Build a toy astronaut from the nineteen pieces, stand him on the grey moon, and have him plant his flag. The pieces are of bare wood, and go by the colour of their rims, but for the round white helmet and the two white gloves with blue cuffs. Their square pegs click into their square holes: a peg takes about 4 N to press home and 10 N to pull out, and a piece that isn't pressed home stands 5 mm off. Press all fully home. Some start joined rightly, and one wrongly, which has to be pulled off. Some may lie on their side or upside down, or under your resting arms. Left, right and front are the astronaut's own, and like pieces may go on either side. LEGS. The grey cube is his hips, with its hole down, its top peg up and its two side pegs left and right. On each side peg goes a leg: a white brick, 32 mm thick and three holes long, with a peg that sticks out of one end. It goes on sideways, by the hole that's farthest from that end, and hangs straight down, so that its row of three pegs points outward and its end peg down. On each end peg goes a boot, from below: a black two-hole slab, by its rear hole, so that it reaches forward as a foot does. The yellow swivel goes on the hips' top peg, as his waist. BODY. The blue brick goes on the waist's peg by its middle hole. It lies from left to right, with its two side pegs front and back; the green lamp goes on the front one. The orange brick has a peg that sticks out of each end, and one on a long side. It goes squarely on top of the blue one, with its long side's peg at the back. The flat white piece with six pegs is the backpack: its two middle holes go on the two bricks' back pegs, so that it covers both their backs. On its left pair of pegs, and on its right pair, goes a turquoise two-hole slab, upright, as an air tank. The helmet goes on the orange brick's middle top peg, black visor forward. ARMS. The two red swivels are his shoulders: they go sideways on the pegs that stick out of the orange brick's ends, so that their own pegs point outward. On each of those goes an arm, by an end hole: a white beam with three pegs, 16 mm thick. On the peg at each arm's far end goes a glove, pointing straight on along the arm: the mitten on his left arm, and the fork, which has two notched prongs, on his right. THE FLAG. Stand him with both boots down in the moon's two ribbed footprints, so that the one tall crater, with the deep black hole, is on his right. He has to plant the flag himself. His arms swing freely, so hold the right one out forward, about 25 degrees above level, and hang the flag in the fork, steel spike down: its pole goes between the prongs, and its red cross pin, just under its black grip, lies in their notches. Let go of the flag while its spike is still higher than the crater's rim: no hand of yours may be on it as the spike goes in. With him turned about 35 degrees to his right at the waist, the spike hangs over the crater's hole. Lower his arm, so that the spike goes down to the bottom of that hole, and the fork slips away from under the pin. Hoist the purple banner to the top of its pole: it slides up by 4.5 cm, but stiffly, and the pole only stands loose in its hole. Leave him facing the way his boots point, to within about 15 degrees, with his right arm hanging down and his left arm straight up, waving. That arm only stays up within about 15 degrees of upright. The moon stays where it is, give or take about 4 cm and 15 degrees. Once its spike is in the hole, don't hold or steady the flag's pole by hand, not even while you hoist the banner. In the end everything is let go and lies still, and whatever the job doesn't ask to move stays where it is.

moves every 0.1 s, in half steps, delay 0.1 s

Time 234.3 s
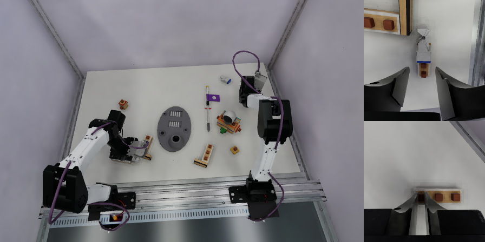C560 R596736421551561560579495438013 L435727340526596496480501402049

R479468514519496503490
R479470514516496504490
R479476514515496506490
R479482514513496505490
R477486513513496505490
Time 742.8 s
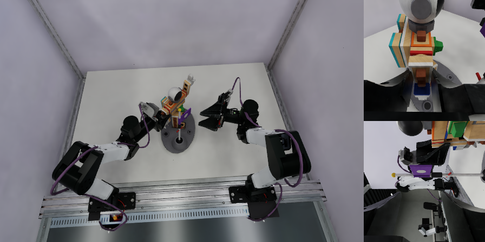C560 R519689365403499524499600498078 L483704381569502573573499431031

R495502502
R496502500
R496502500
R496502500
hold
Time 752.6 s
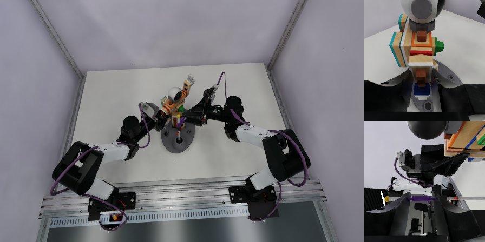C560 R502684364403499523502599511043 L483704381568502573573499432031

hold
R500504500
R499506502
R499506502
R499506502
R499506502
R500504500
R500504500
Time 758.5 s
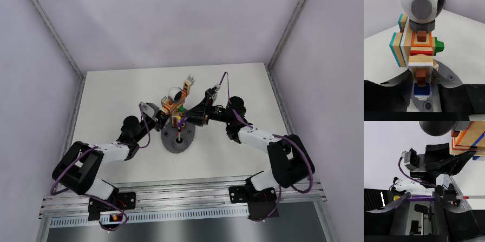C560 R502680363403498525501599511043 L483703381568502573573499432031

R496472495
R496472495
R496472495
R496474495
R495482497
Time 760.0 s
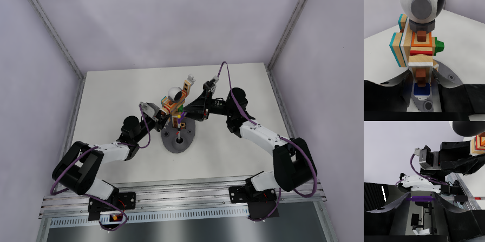C560 R501670362402497518500599513043 L483704381568502573573499432031

R498534535485512494490
R498534535485512494490
R498534535485514494490
R498534535485514494490
R499532533485512494490
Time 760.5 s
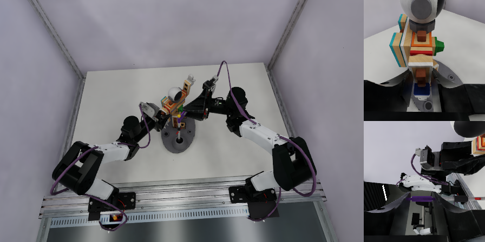C560 R501670363402497517500599512043 L483704381568502573573499432031

R500526527487510495490
R500518518491508495490
R503506508496506498490
hold
hold
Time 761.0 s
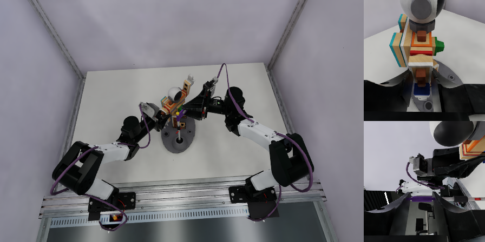C560 R501674367403501523502600505043 L483704381568502574574499432031

hold
R502500496
R502500496
R502500496
R502500496
R502500496
R502500496
hold
R502502496
R502506496
R501506498
R501506498
R501506498
R501506498
R501506498
R501506498
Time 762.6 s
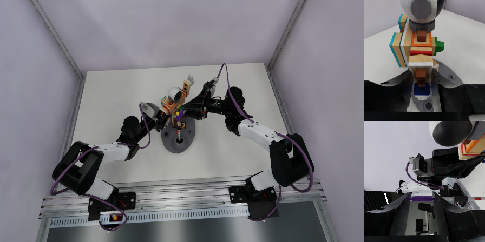C560 R501674367403501523502600505043 L483704381568502574574499432031

R501506498
R503506499
R502504501
hold
hold
hold
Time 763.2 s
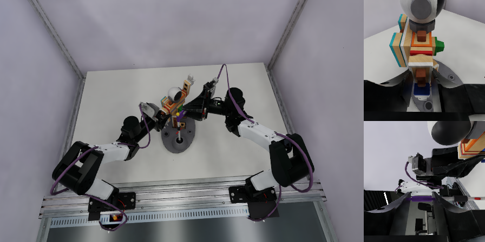C560 R501675366403501523502600506043 L483704381568502574574499432031

R499500502500500500534
R499500502500500500534
R499500502498500499532
R495500497
R494500495493498501500
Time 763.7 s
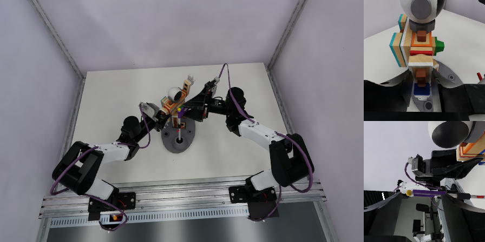C560 R502675367403501524503600509076 L483704381568502574574499432031

R494500495493498501500
R495500497493498501500
R496500498495498502500
hold
hold
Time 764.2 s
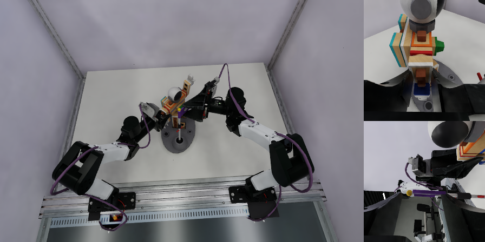C560 R502675367403501524502600507076 L483704381568502574574499432031

hold
hold
R498502499502500501500
R510502494
R523504490503498499500
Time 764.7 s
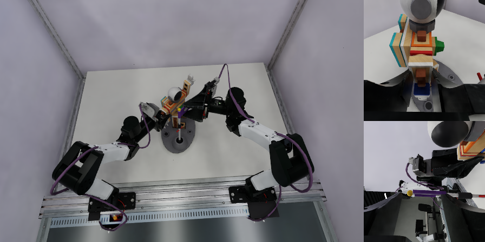C560 R502675367403500524502600506076 L483704381568502574574499432031

R534506486
R542502484
R548494482
R547490479
R534492482
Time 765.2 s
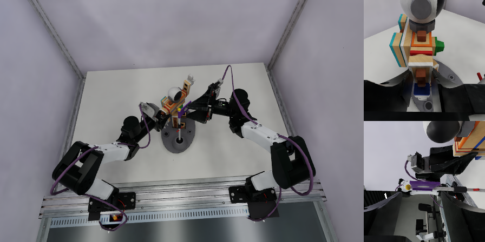C560 R506676366403501524502600506076 L483704381568502574574499432031

R532498483
R529500483
R531502484
R525498486
R524498488
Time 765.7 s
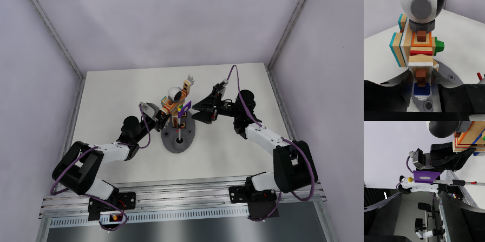C560 R511675365403500523502600507076 L483704381568502574574499432031

R523500490
R527500491
R527500491498502499500
R522498489
R516500490
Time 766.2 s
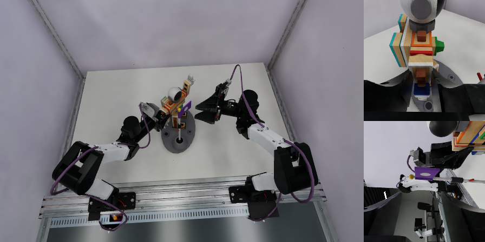C560 R514675364403500524502600507076 L483704381568502574574499432031

R512500490
R510504494
R510504494
R510504494
R507502495
R505500496
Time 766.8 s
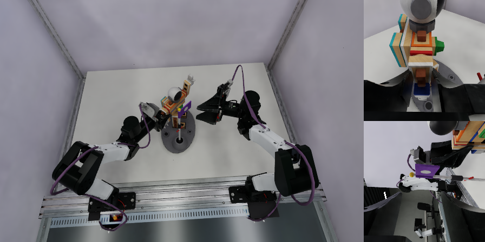C560 R515675364403500524502600507076 L483704381568502574574499432031

hold
hold
hold
hold
hold
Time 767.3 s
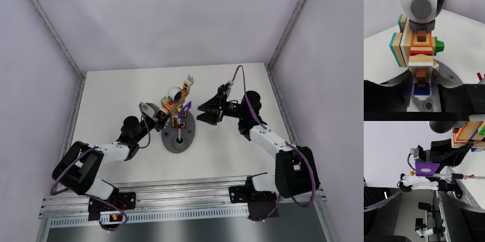C560 R516675363403500524502600506076 L483704381568502574574499432031

L501500498500500500526
L501500498500500500526
L502490501504500497521
L507446513518500491500
L510430516524502488500
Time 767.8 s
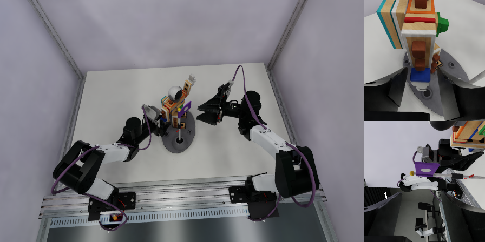C560 R516675363403500524502600506076 L481713379567515573574496433056

L510430516524502488500
L511430514524502488500
L511434514522502489500
L508444511519500490500
L505460507513500493500
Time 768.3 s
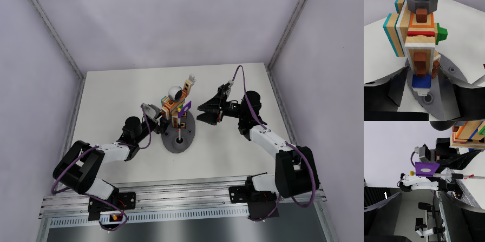C560 R516675363403500524502600506076 L482709380567509574574498433057

L502476501509500496500
L501488498
hold
L501504498
L501508498
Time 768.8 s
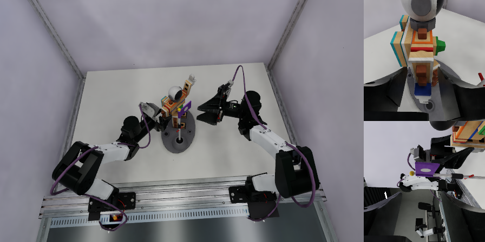C560 R516675363403500524502600506076 L482704381567502574574500433057

L501508498
L501508498
L501508498
L501508498
L501508498
L499508497
L498508499
R508504497515502497500 L501504498
R516508495529502492500 L503502499
R522510493541504490500 L494504490
R524506488548504486500 L483504480
R526506484550504485500 L474504473497502501500
